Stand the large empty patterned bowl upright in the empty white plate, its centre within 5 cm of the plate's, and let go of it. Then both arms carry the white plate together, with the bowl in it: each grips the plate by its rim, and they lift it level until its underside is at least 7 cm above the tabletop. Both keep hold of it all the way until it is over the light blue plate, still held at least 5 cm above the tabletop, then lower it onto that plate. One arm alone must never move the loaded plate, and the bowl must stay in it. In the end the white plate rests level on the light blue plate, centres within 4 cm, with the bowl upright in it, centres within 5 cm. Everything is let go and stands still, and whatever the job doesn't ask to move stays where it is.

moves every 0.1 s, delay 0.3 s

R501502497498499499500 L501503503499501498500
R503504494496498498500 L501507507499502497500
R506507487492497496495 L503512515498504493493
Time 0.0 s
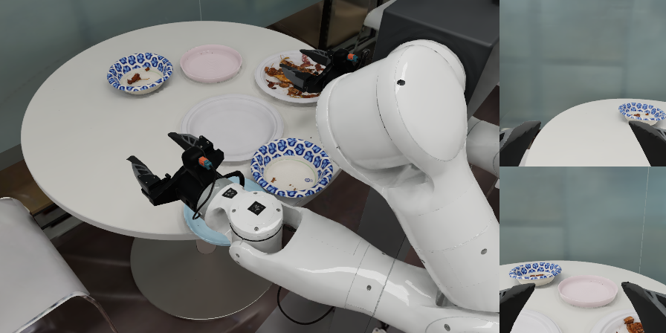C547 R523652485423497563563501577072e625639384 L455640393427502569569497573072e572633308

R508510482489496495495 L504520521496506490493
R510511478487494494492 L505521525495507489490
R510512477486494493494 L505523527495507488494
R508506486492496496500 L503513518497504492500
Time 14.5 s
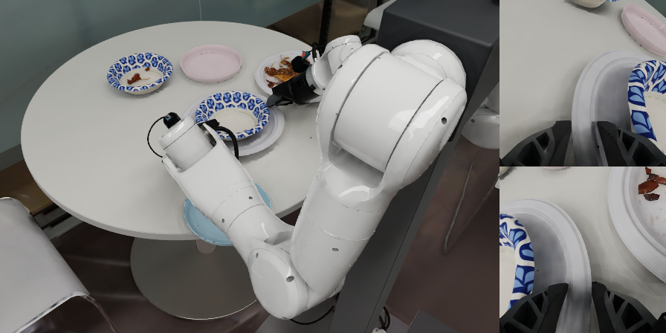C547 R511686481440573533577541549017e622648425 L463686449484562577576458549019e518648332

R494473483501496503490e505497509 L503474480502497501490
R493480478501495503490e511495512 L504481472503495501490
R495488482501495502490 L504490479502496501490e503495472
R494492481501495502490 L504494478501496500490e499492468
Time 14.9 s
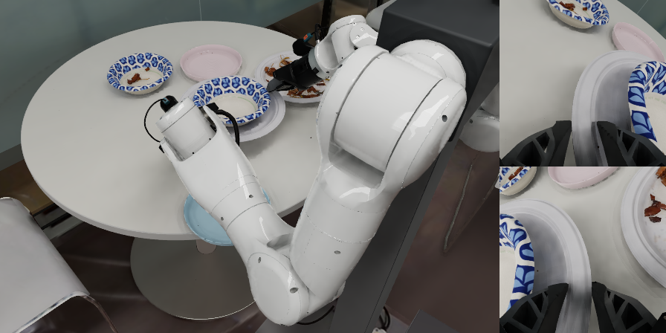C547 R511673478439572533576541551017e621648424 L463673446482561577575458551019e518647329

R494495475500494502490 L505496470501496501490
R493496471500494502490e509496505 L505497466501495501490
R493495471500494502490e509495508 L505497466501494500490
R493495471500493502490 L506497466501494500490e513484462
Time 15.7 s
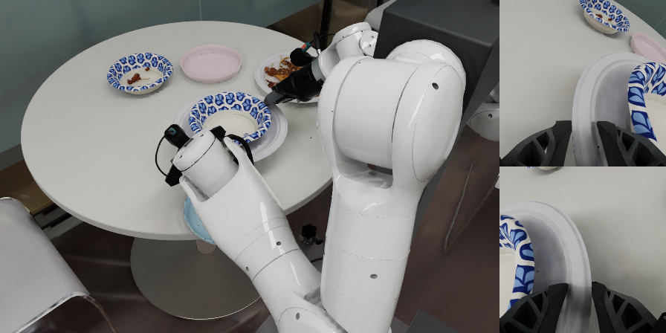C547 R508671460434571525567541562017e627645428 L466670420469559575567458561019e530641304

R493495469500493502490 L506497466501495500490
R493495469500493502490 L506497466501495501490
R493496469500493502490 L506498466501494501490
R492496469500493502490 L506498466501494500490
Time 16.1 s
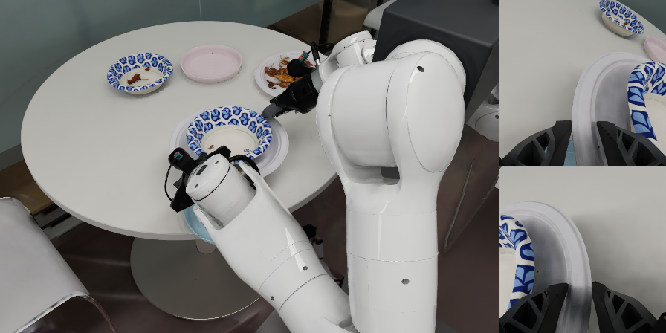C547 R506671448432570519561541568017e628645428 L467671405462559572562458567019e539633292

R492496468499493502490 L506498466501494500490
R492495469499494502490 L505497468501494500490
R492498470500494502490 L505501468502494500490
R491503469500493502490e498500504 L505505468502494501490
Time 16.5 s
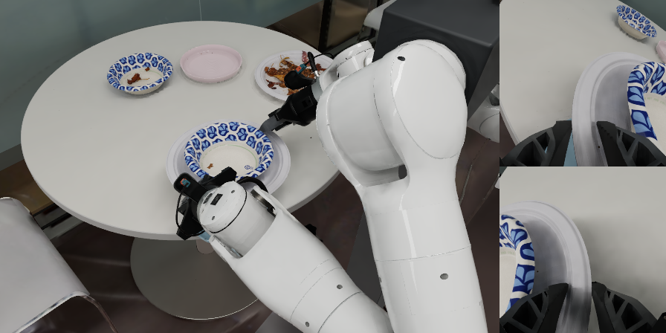C547 R505672437430570513555541573017e628645427 L470671390456558568556459571019e550623284

R494503479499495502490e499500505 L504505480501496500490
R496508486499497502490 L504510489
R495514487499497502490 L503516490501498500490
R497521489 L504523493
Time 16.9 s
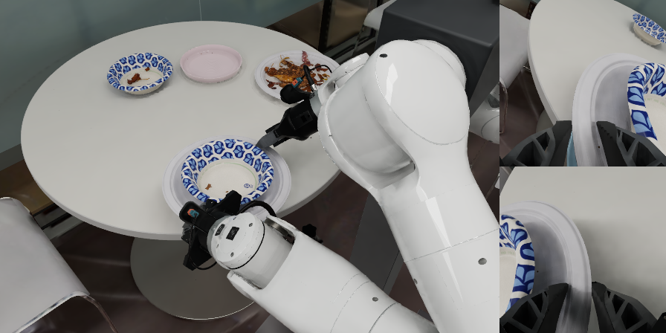C547 R503674426429570508549541577017e627645427 L471673377450557565551458576019e560613281

R498520494 L503523499
R498514498 L501517502
R499510498 L500512502502500500490
R498504499 L499506501
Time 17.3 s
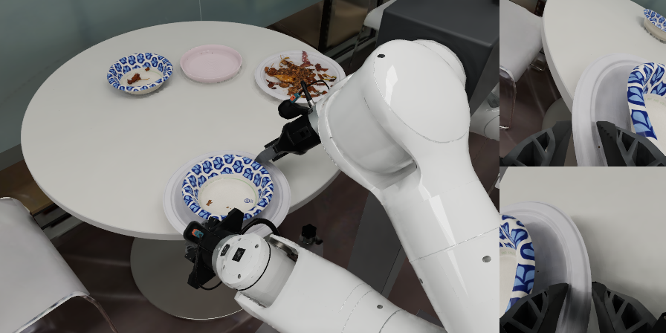C547 R502681423428569506546541578017e628645428 L472681373449558564549459577019e561613281

R499501499 L499503500
R500500499500500501514 L500501501500500500514
R500500499500500501513 L501500501500500500510
R500501499500499501509 L501500501501500500507
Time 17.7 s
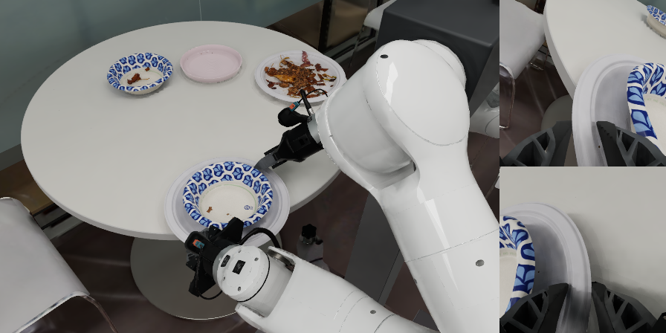C547 R502685423428569506546542578017e629644429 L472686373449557565549458576019e560615282

R499498497 L502498503
R499498497 L502498503
R498498497 L502498503
R501495497 L503495500
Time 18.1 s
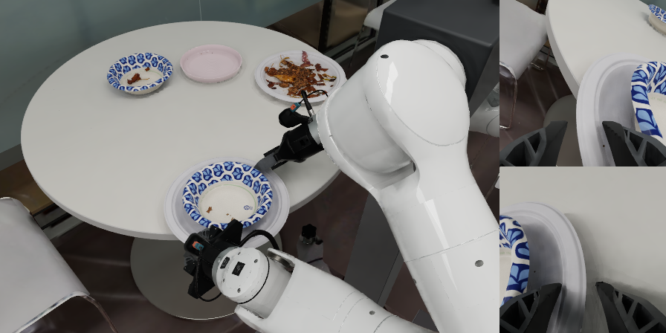C547 R502686424427568506546541579028e629644430 L471686372448557564549459577028e560615282

R504492498 L504493496
R510484500 L505487490
R513477502 L507482486
R512471504 L504476485
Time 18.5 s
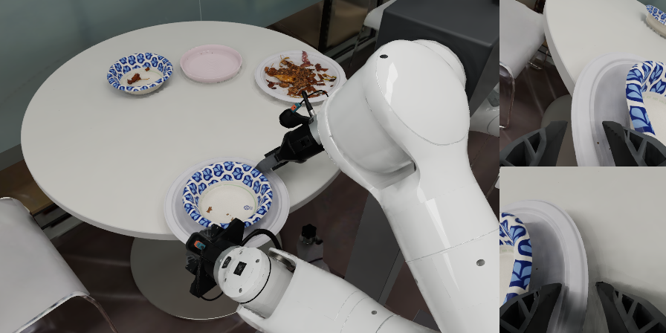C547 R503686423427568506545542579028e630644430 L473686372449557565549458576028e561614281

R510469506e510495496 L500473485
R506474507e506498495 L498477490
R503481506 L498484493e512495504
R500489503 L499492497e510501505
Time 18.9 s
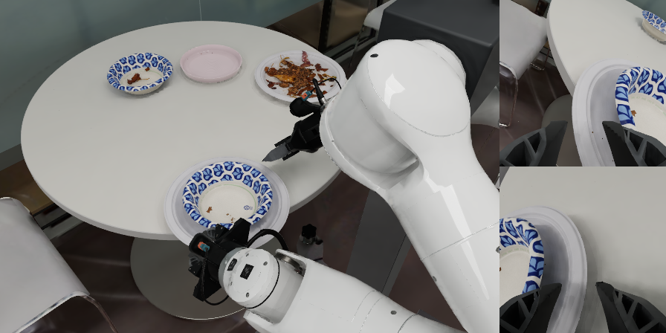C547 R508678424428569505545541579028e635641430 L475678367449556565549457576028e565607279

R499494501 L498496499
R499497500 L499498500
R499497500
R499497500
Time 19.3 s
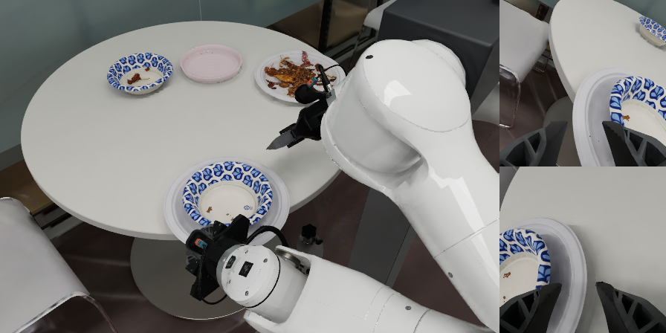C547 R510672426427568506545542579028e636640429 L475673365449557565549458576028e568603279

R499497500
R499498500
hold
hold
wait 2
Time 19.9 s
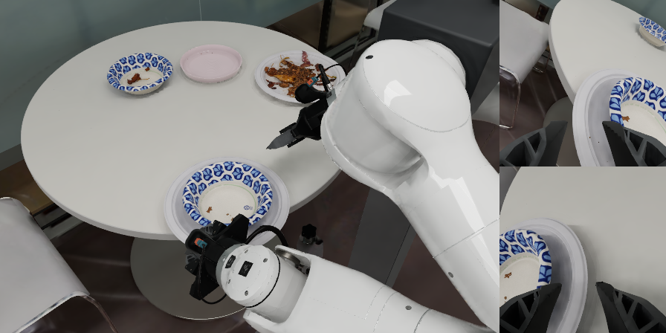C547 R510672425427568505545542579028e636640429 L474673365449556565549458576028e569603280

hold
hold
hold
hold
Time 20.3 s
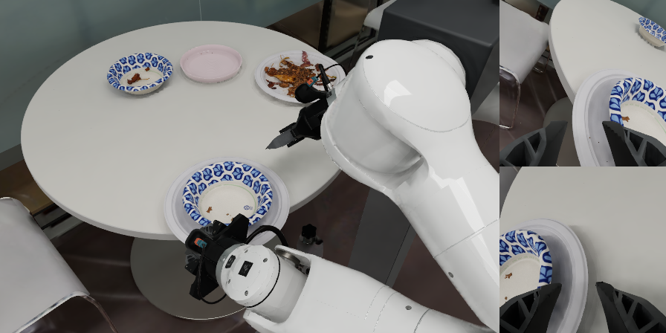C547 R510672425427568505545542579028e636640429 L474672365449556565549458576028e569603280

hold
hold
hold
hold
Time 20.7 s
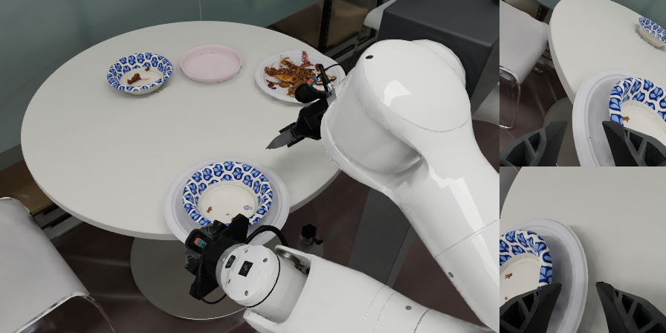C547 R510671425427568506545542579028e636640429 L474672365449556565549458576028e569603280

done
